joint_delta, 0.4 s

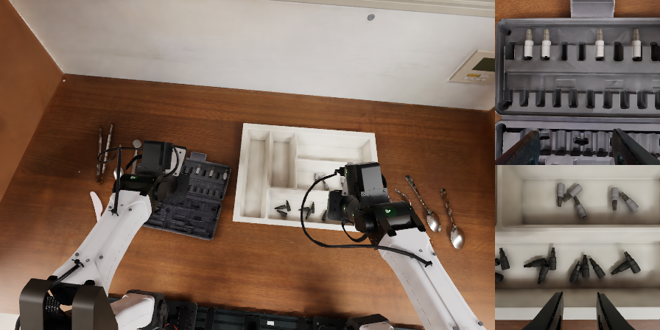R joints 15 75 56 -46 7 11, 306 -192 153, 43 -1 -90, 1 -100 2, 23. L joints -1 81 52 -35 -1 5, 331 248 112, 43 0 -90, -8 -100 -4, 47. Camera 58 35 845, 43 3 -90, 10 -99 2

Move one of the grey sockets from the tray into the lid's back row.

R503588613424475514499 L496589608428516495499
